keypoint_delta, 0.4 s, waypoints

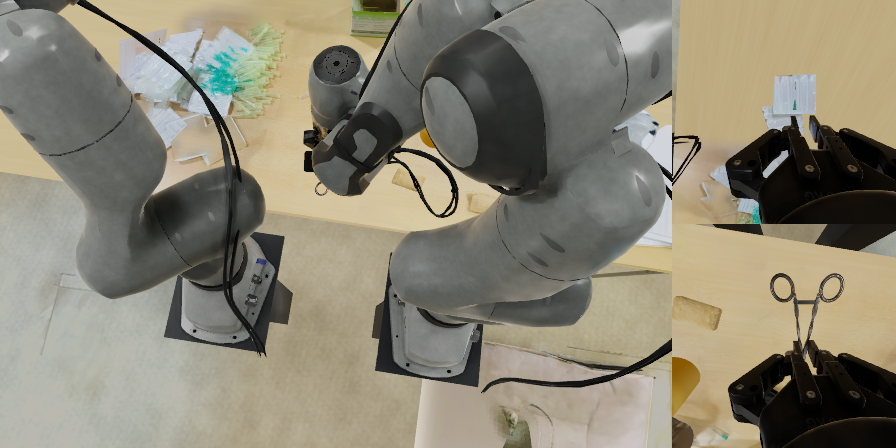R 1 941 374, 0 100 0, -100 0 3, 17. L -638 880 587, 0 100 1, -18 -1 98, 22. Camera 989, 0 97 23, 100 0 0

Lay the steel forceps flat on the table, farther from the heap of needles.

R522514489484500502516500502 L500486500499500504501500496
